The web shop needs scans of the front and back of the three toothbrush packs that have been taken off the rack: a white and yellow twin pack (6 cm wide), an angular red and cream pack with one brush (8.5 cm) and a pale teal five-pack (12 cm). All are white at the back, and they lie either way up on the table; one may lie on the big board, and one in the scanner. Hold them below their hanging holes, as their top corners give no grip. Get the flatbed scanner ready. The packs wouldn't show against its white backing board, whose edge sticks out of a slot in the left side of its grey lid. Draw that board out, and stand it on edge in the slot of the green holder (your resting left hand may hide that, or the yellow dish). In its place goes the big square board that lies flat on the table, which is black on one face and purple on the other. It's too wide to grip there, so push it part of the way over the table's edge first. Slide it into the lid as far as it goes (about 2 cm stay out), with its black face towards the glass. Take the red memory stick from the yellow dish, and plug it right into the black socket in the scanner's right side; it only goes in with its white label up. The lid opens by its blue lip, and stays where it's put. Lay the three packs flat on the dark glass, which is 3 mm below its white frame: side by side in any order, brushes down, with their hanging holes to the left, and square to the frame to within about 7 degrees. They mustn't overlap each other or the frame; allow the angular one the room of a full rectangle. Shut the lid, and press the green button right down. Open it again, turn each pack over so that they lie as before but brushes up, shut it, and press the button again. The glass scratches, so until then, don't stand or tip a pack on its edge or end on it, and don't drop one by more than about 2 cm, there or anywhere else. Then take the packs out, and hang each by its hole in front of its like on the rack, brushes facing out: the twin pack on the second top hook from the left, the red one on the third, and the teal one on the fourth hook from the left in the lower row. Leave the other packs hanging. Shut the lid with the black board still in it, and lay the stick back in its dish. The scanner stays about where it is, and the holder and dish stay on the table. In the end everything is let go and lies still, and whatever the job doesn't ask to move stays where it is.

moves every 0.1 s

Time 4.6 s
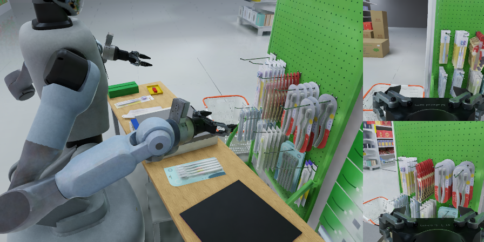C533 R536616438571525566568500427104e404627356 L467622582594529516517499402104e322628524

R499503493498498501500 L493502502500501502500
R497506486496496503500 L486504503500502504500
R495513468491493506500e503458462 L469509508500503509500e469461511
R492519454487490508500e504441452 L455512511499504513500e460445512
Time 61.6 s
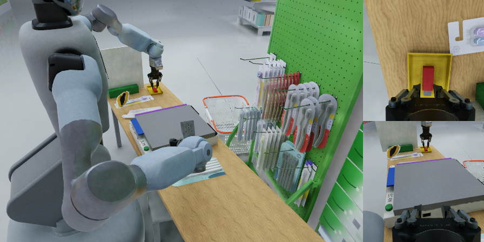C533 R497662470484550585598501518039e458597337 L458695654492597524405500468024e400572594

L498502499500500500475
L498502499500500501480
L498502499500500501479e503497500
L498502499500500500479
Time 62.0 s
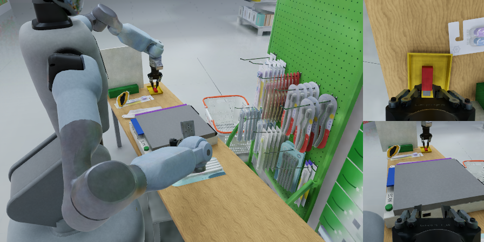C533 R497662470484550585598501518039e458597337 L458695654492597524405500468022e401571594

L498502500
L498502499
L498502499
L498502500
L498502500
L498502499
L498502499
L498502499
L498502499
L498502499
L498502500
L498502500
L498502499
R498498503500500503500 L498487499
R496496506499499506500 L498473500
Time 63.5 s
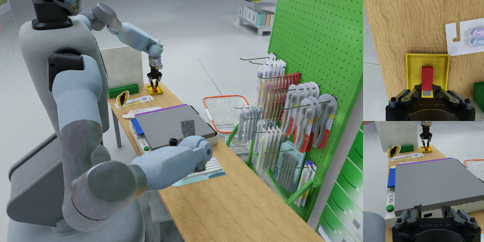C533 R496662470482550585598505518039e458598338 L458692653492597524405500469022e398569594

R491491515497499513500 L500464496501501498490
R488487521496499518500 L502464489501503495490
R484482527496498522500 L503473467500506487490
R483481529495498526500 L505479452501509480490
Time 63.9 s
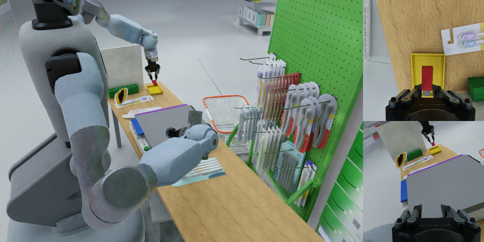C533 R489657478465548581592535519039e464607345 L459680647506596527404513474022e381563595

R483480531495497526500 L504483436500511477490
R484481531495497526500 L508482428500512475490
R483481531495498526500e549479521 L508482427500513474490
R484484529494498526500 L506482428500513474490
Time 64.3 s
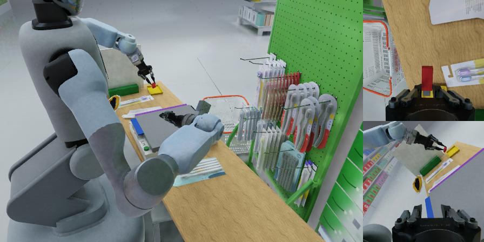C533 R481647492445534577569569519039e478610357 L461672622545586524413548490022e348567588

R483487527491497527500 L505482429500512474490
R480486530491496528500e554461537 L503484430500511475490
R483492525494497519500 L501485430500512476490
R487500519496498510500 L500486430500512476490
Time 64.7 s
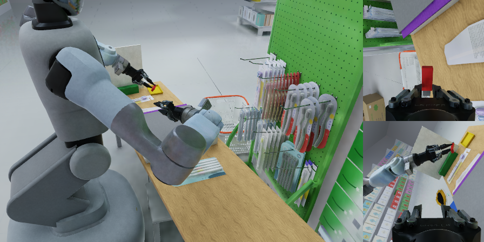C533 R473642503433519572541590514039e496598368 L465663595577562515437578505022e328571576

R489501513498499505500e512493514 L500487432500511476490e478506480
R491502510 L499488433500511477490e490506490
R496502505 L500487435500510476490
R497500503 L501486435501511476490
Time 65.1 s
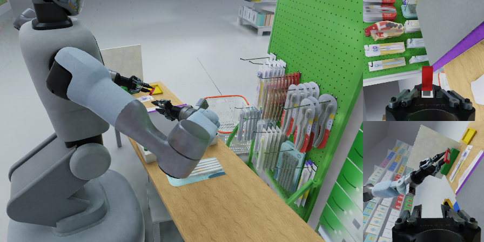C533 R471643506432518571539591513039e499597371 L466655571595532504468594513021e324573573

Re509484505 L501492442501510480490
Re511480506 L499497463501507488490
L500492458501508484490e487544483
L502485445501510477490e472571460
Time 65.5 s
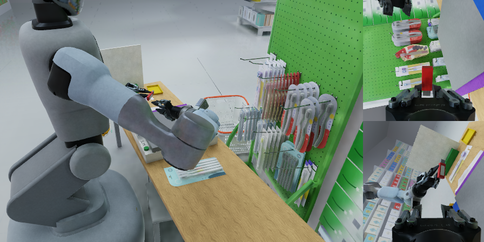C533 R471643506432519571539591513039e502592373 L465649546599502488500598518021e330583575

L504484440500510474490
R499498501e508485506 L506484448501509476490
Re509481507 L505488452501508479490
L504492467501505486490
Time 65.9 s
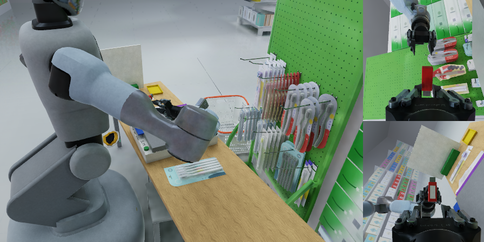C533 R471642506432518571539591513039e504588375 L466642526593472475532593517021e326608561

L503496480500503492490
L501498491500502496490
Re503493503 L501500497
Re503493502
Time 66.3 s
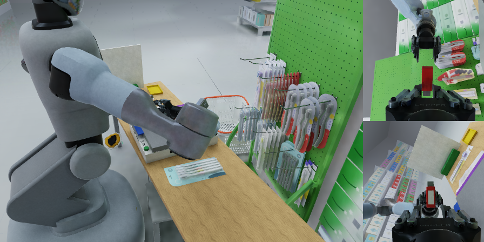C533 R470642506432518571539591513039e505587375 L467641521590466473539591515021e328614558

hold
hold
hold
R493502509
R485503517500499501500
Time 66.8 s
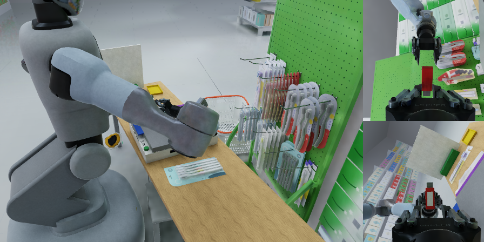C533 R469643509432518571539591513039e506586377 L467641520590466473539591515022e328614558

R481504517
R485504515
R489503511e506496513
R492502507e507492512
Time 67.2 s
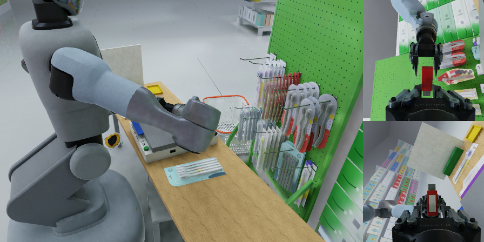C533 R463644514432517571537592514039e508588382 L467641520590466473539591515022e328614558

R496503503
R497502503
R498501502
hold
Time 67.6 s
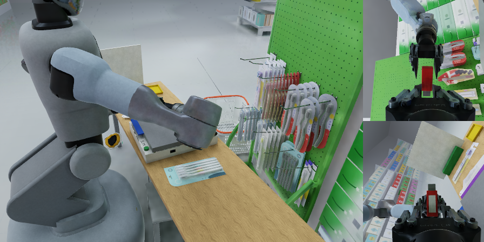C533 R462644515431518571538592514039e509587384 L467641520590466473539591515022e328614558

R500501500500500500461e503492504
R500501500500500500461e503492504
R500501500500500499473
R500500500500500500479
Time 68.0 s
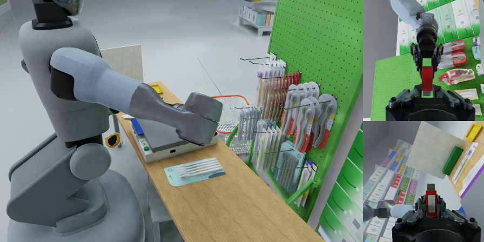C533 R462645515432518571538591514022e509585385 L467641520590466473539591515022e328614558

R500500500500500500479
R500500500500500500479
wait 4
L500501500500500500518
L500501500500500500518
L500500500500500500515
hold
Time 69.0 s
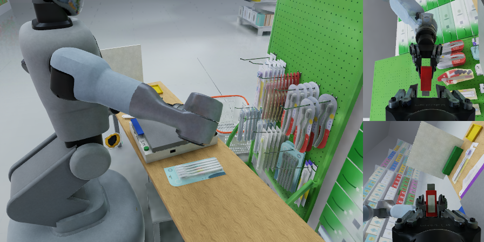C533 R462645515432518571538591514022e509585385 L467642520590466473539591516038e328614558

hold
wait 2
L496500501
L492502502
L481508506
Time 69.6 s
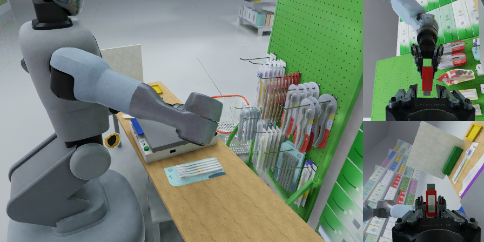C533 R462645515432518571538591514022e509585385 L465642520590465473540591515038e327613558

L473512509
Re503491505 L466517511
Re504490506 L462519511500500502500
L463529506497500510500
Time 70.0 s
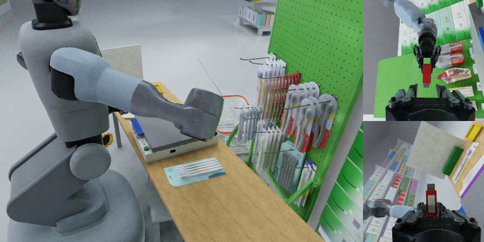C533 R462644516432517571538592514022e510583387 L453646524590465472540591515038e324608559

L466535501495501516500
R503502494499499498490 L468540494492502522484
R506504487499498496490 L469543490490503525484
R515510471497495491490 L470538488491503523489
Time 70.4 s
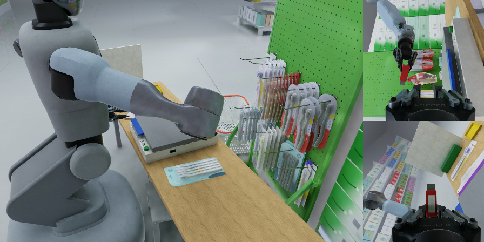C533 R463646511430522568542590514022e510580385 L439665523596493473508600503024e322595564

R520516458494493487490e497474482 L474533490492502520500
R528518449493492483490e494470477 L482523492494502514500
R529520443493491481490 L488514494496501509500
R530521446493491480490 L494506498498500504500
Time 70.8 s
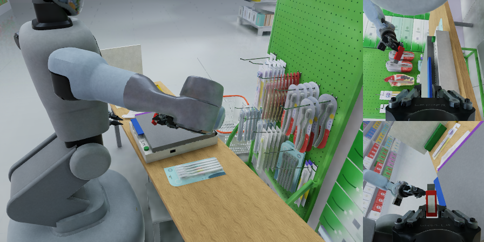C533 R472653492430542557558580512022e508571377 L433674521595508471490599497023e323589568

R529521450493490479490 L497502498
R527521457494490479490
R526521462494491478490
R525523468495490476490
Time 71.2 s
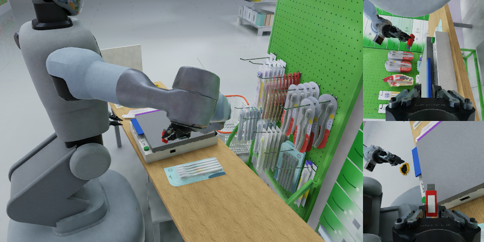C533 R485664471443572540581556516022e504562370 L432674521595509471489599496023e323589568

R525523474496489474490e496479497
R523524483496489474490e499481503
R521524489497488473490
R517525497498488474490
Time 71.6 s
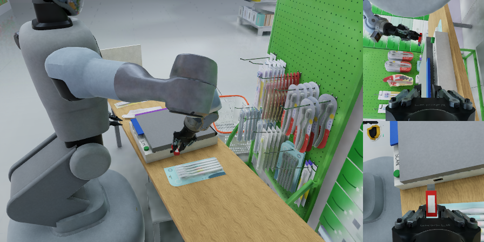C533 R496675465471591528594521528022e504557371 L432674521595509471489599496023e322589568

R514526502498489475490
R507525505499492482490
R498524505499495491490e511498523
R496521506499498496490e512496526
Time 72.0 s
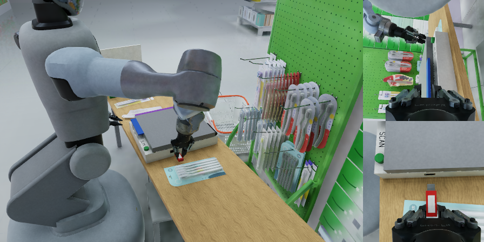C533 R498685467489596525593501537022e508557378 L432674521595509471489599496023e322589568

R496517508
R497510510
R495505512
R498501509e504493515
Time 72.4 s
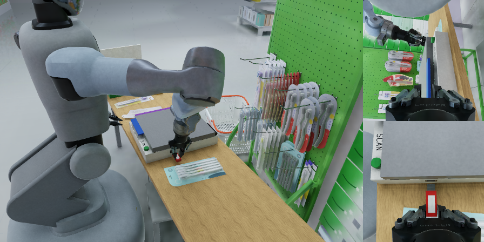C533 R497688471490597524593500538022e510558384 L432674521595509471489599496023e322589568

R500500502e502491510
R504500498
R502500500
hold
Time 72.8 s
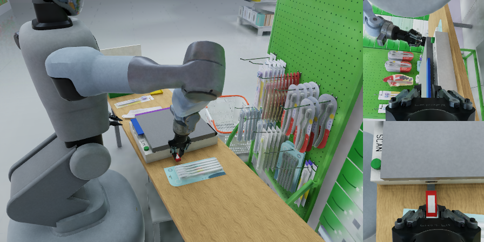C533 R496688472490597524593500538022e511555387 L432674521595509471489599496023e322589568

hold
R501500502
R500499503
R499499505
R498500505e503487518
R498502504e503484521
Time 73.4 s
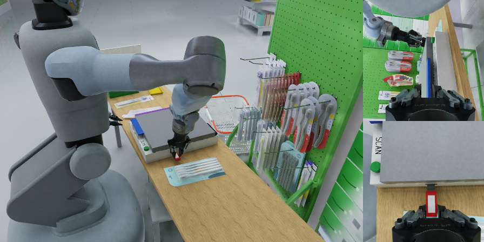C533 R496688473490597524593500537022e512554390 L432674521595509471489599496023e322589568

R500501503
R500501503
R500501503e501492512
R499500504e501489515
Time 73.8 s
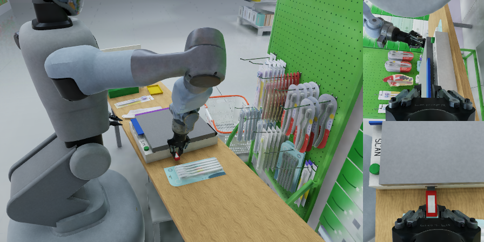C533 R495689474490596524593500537022e513551395 L432674521595509471489599496023e322589568

R500499502
hold
hold
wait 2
R499500503
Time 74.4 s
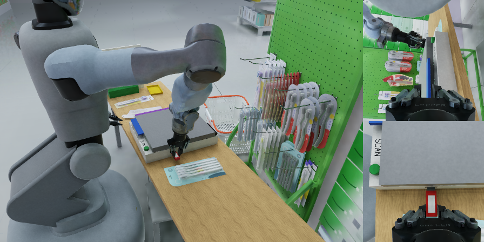C533 R495689474490597524593500538022e513549397 L432674521595509471489599496023e322589568

R498500505
R498500506
R498500506e501492516
R498500505e500491514
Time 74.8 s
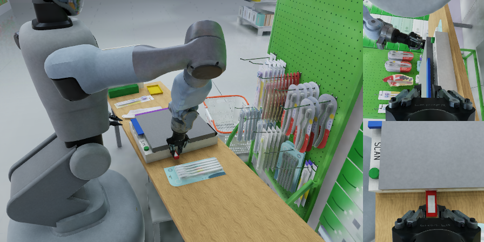C533 R495689476490597524593500537022e513548400 L432674521595509471489599496023e322589568

R500499502
R500499502
R500499502
R500499502
R500499502
R500499502
R500499502
R500499502
R499499502
R500500502
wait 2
R500499501 L504502502
R500499500 L509505504
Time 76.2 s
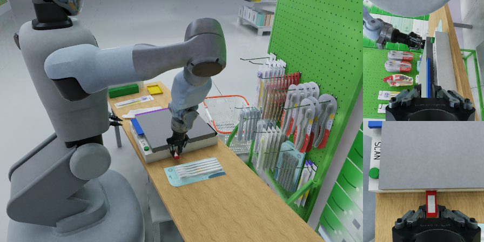C533 R495689476490597524593500538022e513547402 L433675521595509471489599495023e322590567

R500500500500500500517 L517507508
R500500500500500500517e499492509 L522508510
R501486498500500500514e495481503 L523505511
R503474491498500499505 L521502510
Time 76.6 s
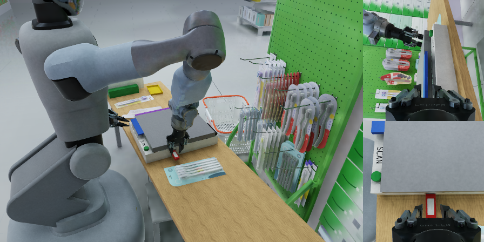C533 R495684477490596525593500538036e512543401 L441677524595509471489599495023e323594566

R504466490500502500500 L519500509
R504466488501503500500 L518499510
R511468480508509502500 L512499507
R516469474514514503500 L505499503
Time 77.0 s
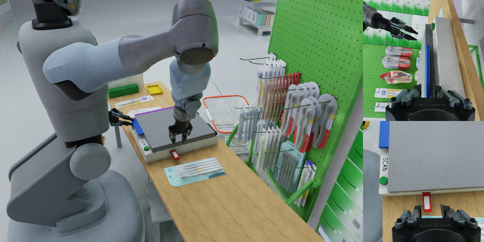C533 R497671475490594533594498533037e506535389 L446677526595509471489599495023e324596566

R521471464518518504500 L502500501
R520468465521519505500
R519472466519519505500
R518474472518517504500
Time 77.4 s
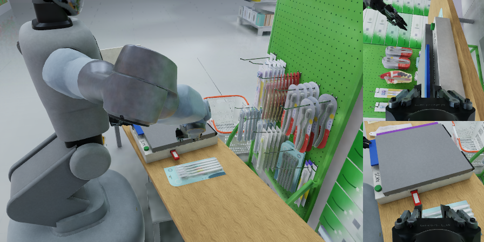C533 R506658461498580559600498507037e481546348 L446677526595509471489599495023e324597566

R513482482513512503500
R509486490510509503500e497452514
R506496490503505502500e511449523
R500508489496501501500
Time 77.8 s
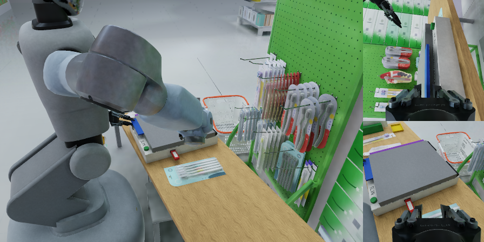C533 R510651457504571571600500495037e474538345 L446677526595509471489599496023e324597566

R497507495
R498505496
R498505496
R498505496
R499505496
R499505496
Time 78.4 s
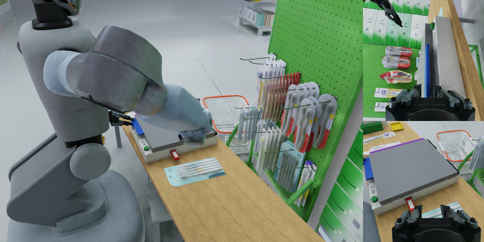C533 R510652456503571570600500495037e474538345 L446677526595509471489599496023e324597566

R499503497
R499503497
R499503497
R499503498
R500502498
R500502498
R499503498
R499503498
R499503497
R499503497
R499502498
R500502498
R500502498
R500502498 L500490500500501502492
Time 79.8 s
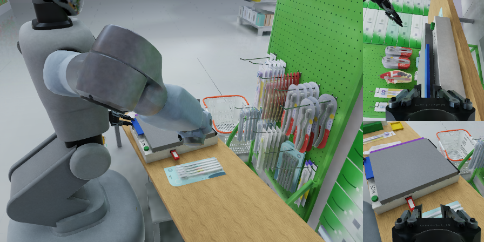C533 R510652456503571570600501495037e474538345 L446677527595510471489599495022e325595567

R500502498 L501479501499502503492
R500502498 L502468500498504503494
R500502498 L505459500497503503500
L509453501497504503500
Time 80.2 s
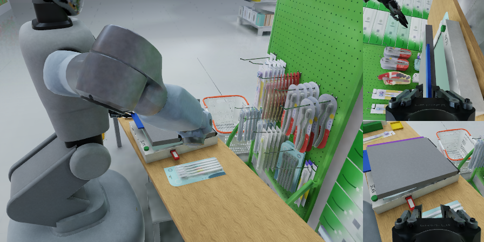C533 R510652456503572570600501495037e474538345 L446668527593515468482598493017e330582577

L512449501497504503500
L517446502497505504500
L518447500495506506500
L519449500494506509500
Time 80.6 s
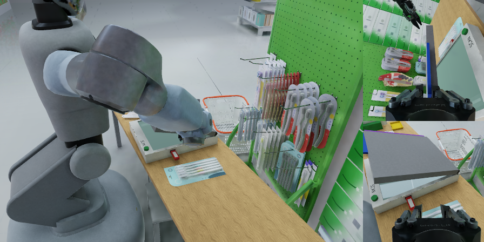C533 R510652456503572570600501494037e474538345 L453648531589524462469594488016e373547592

L523447502494504509500
L527446504494503509500
L529448506494502509500
L531452508495502509500
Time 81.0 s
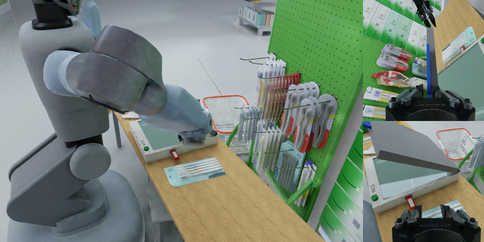C533 R510653456503572569600501494037e474538345 L462631535583536457453586481016e393515576

L533454509495501510500
L537457511495501511500
L538460512495501512500
L541464514496500513500e453480480
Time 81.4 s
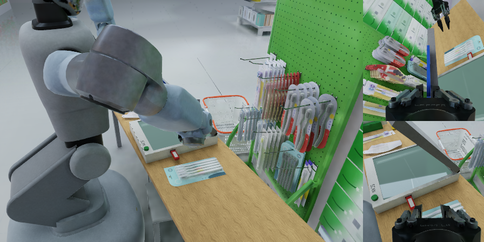C533 R510653456503572569600501494037e474538345 L475618539574549454436572474016e400495554

L543466516497500513500e427496507
L551460520494498515500e442503515
L561453525494498517500e482499501
L566454527493498518500e509501500
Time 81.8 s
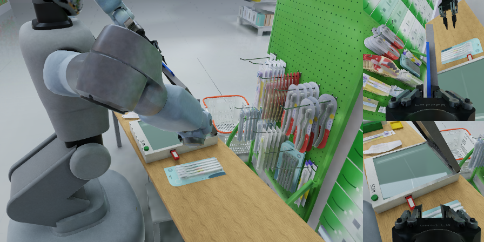C533 R510653456503572569600501494037e474538345 L487612544564560452424557469016e389494556

L568458528494498519500
L570464528496498516500e531514516
L569471528499499511500e528523527
L561479525499498503500
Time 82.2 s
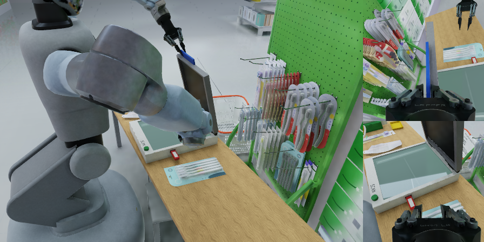C533 R510653456503572569600501494037e474538345 L508602553550571450414536465016e400500561

L552488522500498501500
L547494521501499502500e532523514
L545497520500499502500e531526516
L539499517
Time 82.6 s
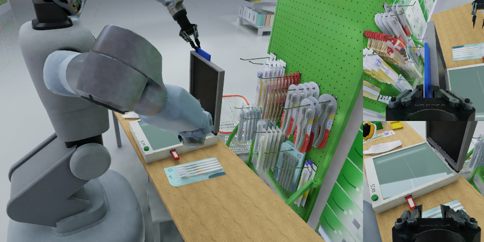C533 R510653456503572569600501494037e474538345 L525601560547573450412532464016e412508565

L533501515500499501500
L528502513
L528503513500499501500
L525504512499499501500
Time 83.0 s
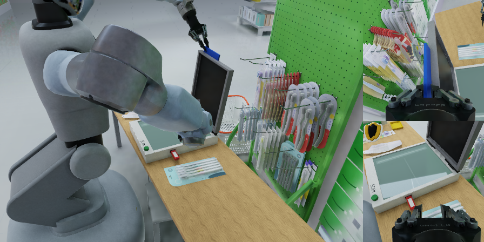C533 R510653456503572569600501494037e474538345 L535602564545573449412529464016e422515566

L524504511
L516502508
L508500504e505508503
L503500502
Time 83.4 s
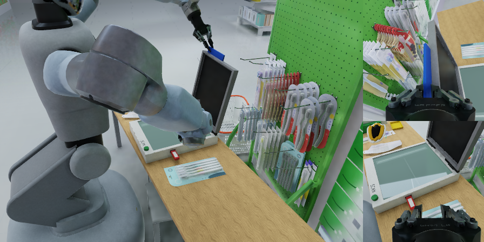C533 R510653456503572569600501494037e474538345 L539603566545574449411529464016e427519567

L503499502
L503500502
L503499502
L503499502
L503499502
L503499502
L503499502
L502499501
L502499501
hold
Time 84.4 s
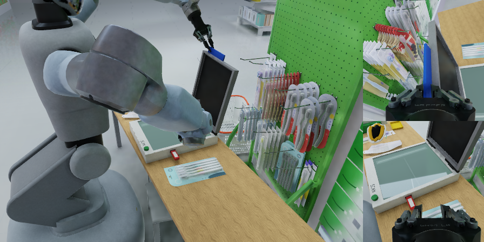C533 R510653456503572569600501494037e474538345 L540603566545573449412529463016e427520567

hold
hold
L504484502500500500510
L506469504500500500510
L492474503495493498508
